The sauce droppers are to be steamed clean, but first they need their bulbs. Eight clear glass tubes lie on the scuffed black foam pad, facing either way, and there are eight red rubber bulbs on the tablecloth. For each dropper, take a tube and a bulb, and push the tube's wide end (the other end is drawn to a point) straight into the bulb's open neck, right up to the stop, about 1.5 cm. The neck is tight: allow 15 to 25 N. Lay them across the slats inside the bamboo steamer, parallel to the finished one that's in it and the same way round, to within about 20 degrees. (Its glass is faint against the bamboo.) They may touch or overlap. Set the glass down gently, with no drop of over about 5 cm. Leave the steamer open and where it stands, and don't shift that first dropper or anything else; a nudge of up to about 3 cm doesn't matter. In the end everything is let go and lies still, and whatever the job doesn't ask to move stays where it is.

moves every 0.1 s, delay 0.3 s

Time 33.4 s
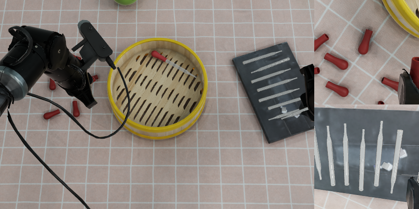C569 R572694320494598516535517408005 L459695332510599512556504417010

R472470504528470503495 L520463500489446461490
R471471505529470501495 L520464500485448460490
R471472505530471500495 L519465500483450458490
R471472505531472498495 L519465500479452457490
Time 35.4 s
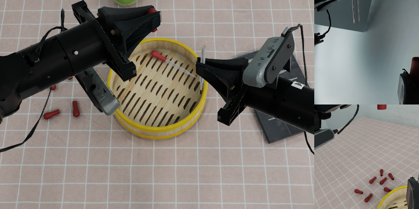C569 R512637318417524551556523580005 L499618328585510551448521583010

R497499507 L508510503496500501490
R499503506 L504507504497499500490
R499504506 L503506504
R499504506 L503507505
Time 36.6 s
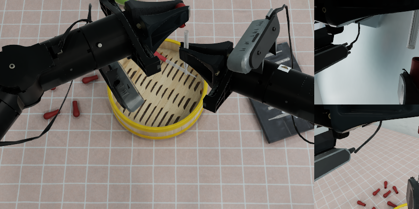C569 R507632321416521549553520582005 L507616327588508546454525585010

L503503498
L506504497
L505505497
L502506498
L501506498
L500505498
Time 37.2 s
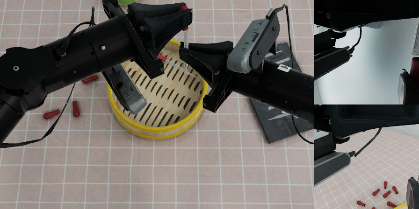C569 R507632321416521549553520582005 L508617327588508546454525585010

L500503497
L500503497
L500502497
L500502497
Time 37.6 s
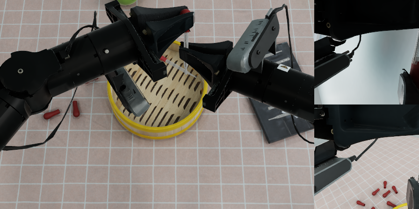C569 R507632321416521550553520582005 L509618327588508547453525585010

L500502497
L500502497
L500502497
L500502498
L500502498
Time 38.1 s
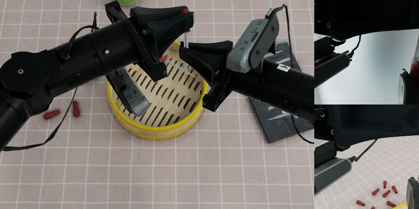C569 R507632321416522550554520582005 L509619327588507547453525584010

L501501499
L501501499
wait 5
L501501497
L502501496
L502501496
L501501496
L501501496
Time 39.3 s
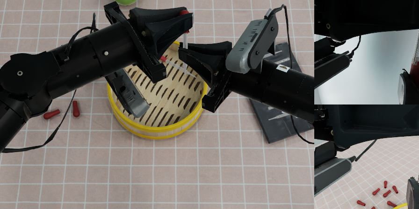C569 R507632321416522549553520582005 L508619326588507547452525584010

L502501496
L502501496
L502501497
L501501497
L501501497
L501501498
L501500498
hold
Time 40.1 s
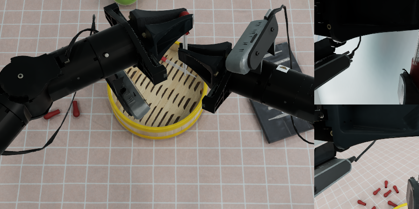C569 R507632320415522549553520583005 L508619326587507548452525584010

hold
L501500498
L501500497
L501500497
L501500498
R501497501500501501495 L502503498500501501490
R501495501501501502495 L502506498499502502490
R502490502502501503495 L503511498499502503490
R503485502502502504495 L505515498498502503490
R504475502503503506495 L506523497497503505490
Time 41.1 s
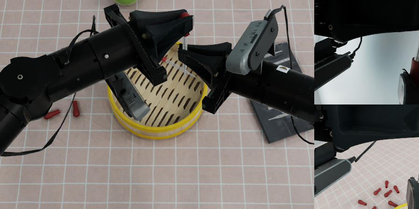C569 R507632320415521549552520583005 L508619325588507548452525584010

R505466502504503508495 L508532497496504507490
R507456502505504510495 L510543495495505509490
R508446503507505512495 L511552494494506511490
R509439502508505513495 L512558493493507512490
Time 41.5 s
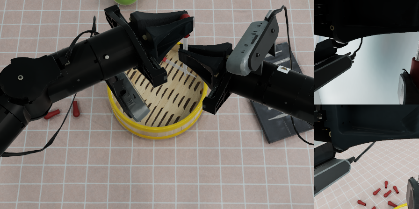C569 R507632320415521549553519583005 L509619325588508547453525584010

R511431502510506515495 L512562492492508513490
R513430502510506515495 L512563491491508513490
R514428501511506516495 L512567490490508514490
R513430501510506515495 L512566491490508514490
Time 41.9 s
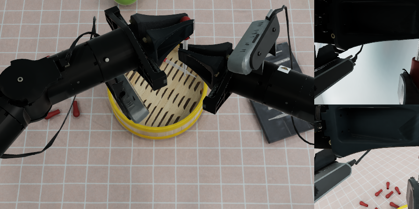C569 R507631320415520549552521583005 L509619324588508547453523585010

R513431501510506515495 L512565491490508513490
R513431501510506515495 L512565491490508513490
R513431501511506515495 L511565492490508513490
R513431502511506515495 L511565492490507513490
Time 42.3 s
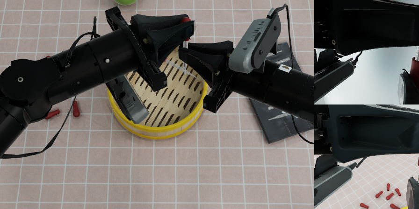C569 R507630320415520549552521583005 L509619324588508546453522586010

R513431502511506515495 L512565491490507513490
R509451503508505510495 L508546495492505509490
R505471504505503505495 L505527498495503504490
R503489504503502501495 L501508499497500500490
R500507503500500497495 L496488501499498496490
R500504503 L498493502499499497490
R500502503 L499499503
R500501503 L499499503
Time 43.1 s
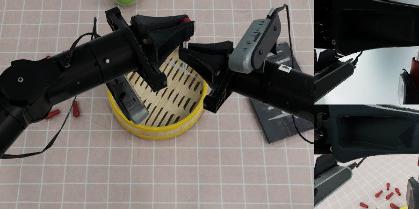C569 R507630320415520549552521583005 L509620324588508546453523585010

R500501503 L499498503
R500501503 L499498503
R500501503 L500498503
R500501503 L499498503
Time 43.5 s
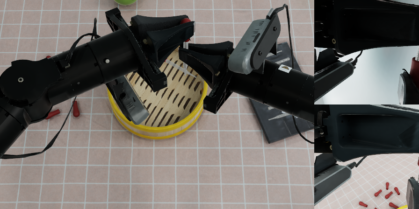C569 R507631320415521549552520583005 L509620324588508546453523585010

R500501503 L499499503
R500501503 L500499503
R500502502 L500499502
R500502502
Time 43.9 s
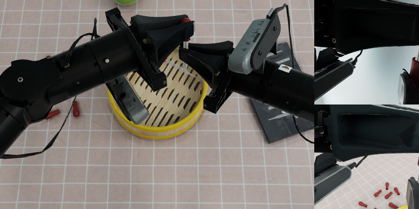C569 R507630320415521549552520583005 L509620324588508546454524585010

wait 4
L500498500500499500519
L500498500500499500519
L499498500500499500514
R498503496 L496498505
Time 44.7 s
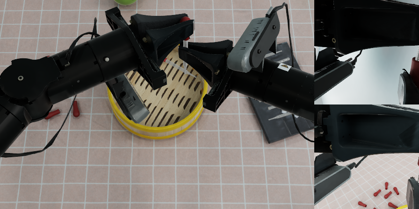C569 R507631320415521549553520583005 L509620325588508546453525585010

R498504496 L496498506501497500500
R498504496 L496498506
R498504496 L496498505
R502510495499499498495 L486498500502496500500
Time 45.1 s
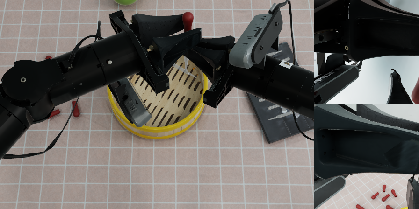C569 R507629322416520550554520582005 L510620323589508544455526585028

R505515494498500498495 L476498495502495500500
R505530499493498493495 L460509494505492504500
R504539505490496488495 L450519495507490508500
R497552515484491477495 L449532501520492522500
R491561524479486467495 L452538506531496534500
R489561529479485458495 L459540507537503544500
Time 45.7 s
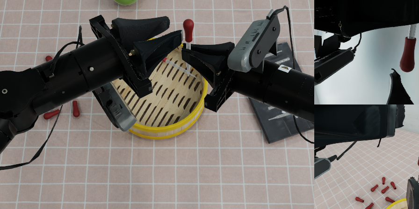C569 R508636322417526549555522581005 L501621322586509551449523583028

R492561531481487452495 L464540508538508549500
R494560530486494448495 L468539507537513551500
R495560529491499445495 L470538507536517552500
R498565525495503451495 L473539507534522552500
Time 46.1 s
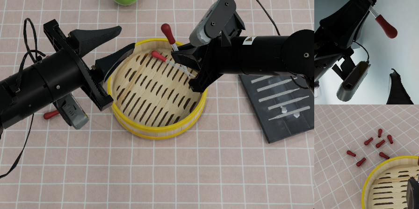C569 R504655331428563528550520584005 L484632326577522560444476580028

R500569523497506457495 L474539509532525553500
R503568515495505470495 L475536510529530552500
R503563508493503480495 L475534510527532552500
R503549503493501489495 L475534510525536550500
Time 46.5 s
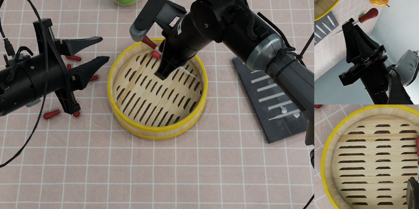C569 R499674340469594516552502585005 L475642328570539560481430568028

R503538502494500492495 L474534510522539549500
R502525502496500495495 L475535510519543548500
R501516502497500496495 L475535510516545547500
R501507502 L474535510513548544500
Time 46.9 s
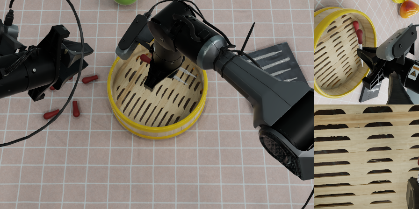C569 R499700342497600508554495584005 L466655331559564550554423534028

R502502501 L474535511510550542500
R502498501 L473537511506553540500
R502497501 L472538511503554539500
R502497501501500499514 L471541511499555536500
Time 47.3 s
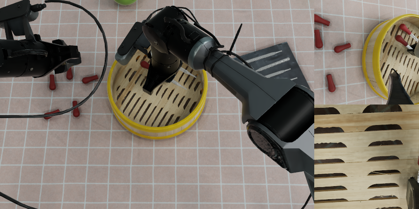C569 R499706343501600504554496584005 L458667335543583536590460485028

R502497501501500499507 L471542511495555534500
R502498501 L473543511491550529500
R501498500 L474542510488545524500
R500498500 L480536507489530516500
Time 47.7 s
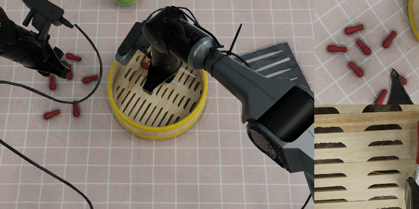C569 R499706343501600504554496584011 L448680339520596518574497432028

R500498500 L485530504490517509500
R500498500 L493517501494507504500
R500498501 L497507499496503502500
R500498501 L499501498
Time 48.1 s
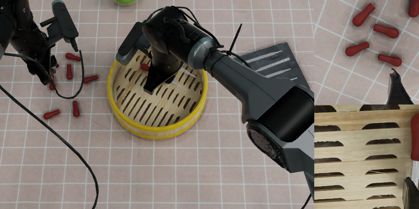C569 R499706343502600505554495584012 L440693343502600503538502408028

L499500498
L498501498
L498501498
L499501498
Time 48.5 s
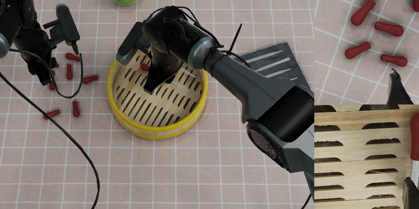C569 R499706343502600505554495584012 L438697343499600499534499406028

hold
hold
hold
hold
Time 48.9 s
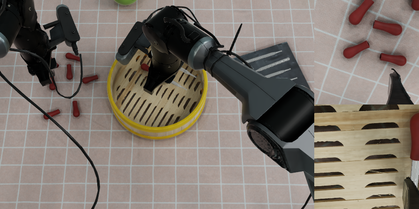C569 R499706343502600505554495584012 L438697343499600498533498406028

hold
R501488499501500502500
R502477498503500503500
R518466494504509504506
R534463488502517504506
R552472484499535505500 L507501500501501500500
R562482482497548505500 L514502500
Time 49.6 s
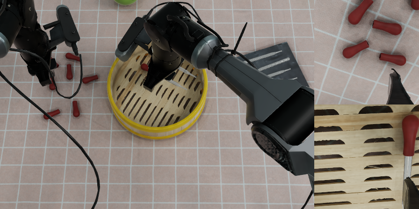C569 R499700343499600508554494584013 L438697343499600497533498406028

R563493482497558506500 L526505500
R560499483497561507500 L535508500502500499500
R556504483498563507500 L539511500
R554506484498564508500 L539513501
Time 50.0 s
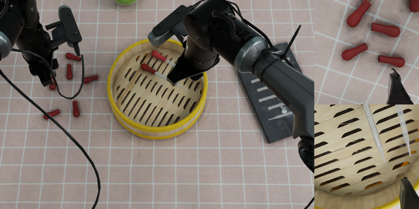C569 R517689338499600508582496557018 L440697343498600497532498405028

R553509484498565508500 L530515501501498500500
R553511484498565508500 L521515501500498500500
R553514483497565507500 L512510502
R554516483497565506500 L507504503
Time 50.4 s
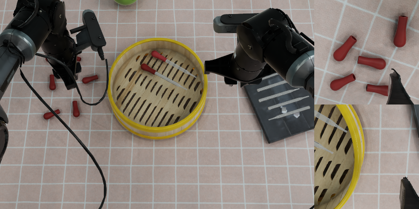C569 R536688334499600508600501499018 L450700342498600497531498405028

R550521484495558504500 L505501504
R546524485494552503500 L504500503
R533526488493536502500 L504500503
R522527491492524501500 L504500503
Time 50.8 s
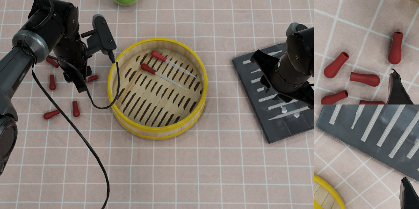C569 R558691328499600506567505426018 L454704342498600495532496405028

R510520495494512501500 L503500502
R504515496496506501500 L502500501
R501511497497503501500
R500510497497502501500
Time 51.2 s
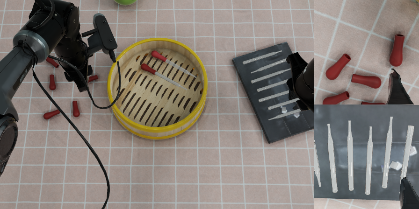C569 R569697324500600500533500406018 L455704342498600497533497406028

R500510497498502501500
R500509497
R500507497
R500504498
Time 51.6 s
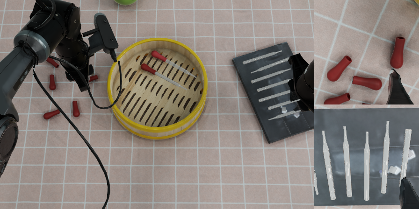C569 R570698324499600499531499405018 L455704343498600497533498406028

R500502499
hold
hold
hold
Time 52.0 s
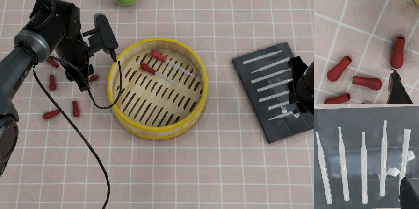C569 R570700323499600498530498405018 L455704343498600497533498406028

R500510501500499500500 L500509501499502500500
R500519502 L501518503499504500500
R500525502 L501526504499505500500
R500526503500498500500 L501530503499505500500
R500522502 L500526501500503500500
R500518502 L500521500
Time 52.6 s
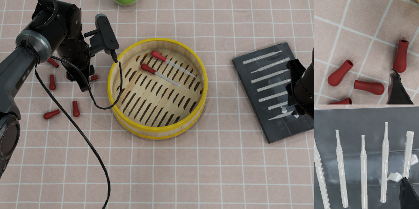C569 R570704323499600497530498405018 L456707343498600497531498405028

R500511501 L500514499
R500506501 L499509499
R500503501 L499505499
R500503501 L499504498
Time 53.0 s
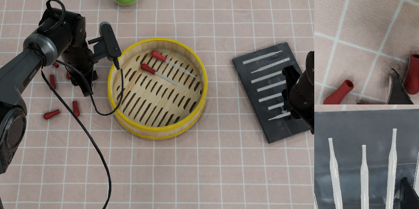C569 R570711324499600497530497405018 L456715344498600498529498404028

R500503501 L499504498
R500503501 L499504499
R500503501500499500482 L499504498499501500472
R500503501500499500482 L499503499499501500472
R500503498499499499494 L499503497498501501486
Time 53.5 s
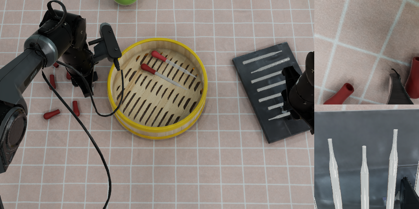C569 R570711324499600497530497405018 L456715344498600498529499404028

R500503497499499499495 L499503497498500501490
R500503498499500499495 L499503497498500500490
R500503498 L499503498499500500490
R500493498 L499493498
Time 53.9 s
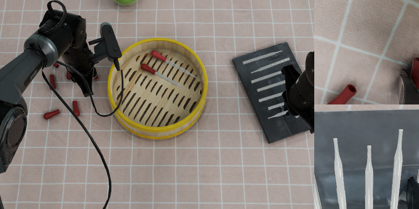C569 R570711324498600498530499405006 L456715345499600499528500404010

R500483498 L499482498
R500484498 L499484498
R500485499 L500485501
R500486502 L502486505
R500486504 L502486506503500499490
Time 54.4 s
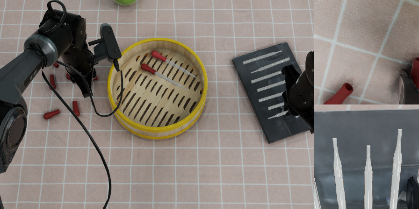C569 R570711324498600497531498405006 L456715343498600497528497404010

R500487504 L502486506503500499490
R500487504 L502487506503500499490
R499490504 L502489505503500499490
R500494502 L501492503
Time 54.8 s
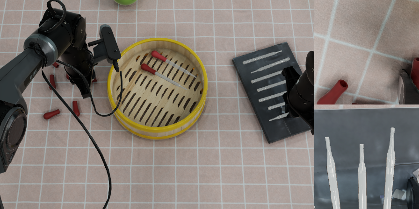C569 R570710323499600496531496405006 L455715343497600495528496404010

R500497501 L501495502
L500498501
hold
hold
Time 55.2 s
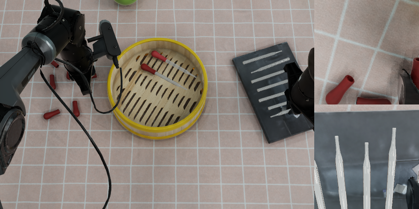C569 R570708324499600498530498405006 L456712344498600497528498404010

hold
R499492500503499501495 L501488499503500499490
R498485501506499501495 L502476499506500498490
R494474500511496503495 L507461496509489492490
R491467498514492505495 L512453493510477486490
R484463496517485509495 L518451491508461478490
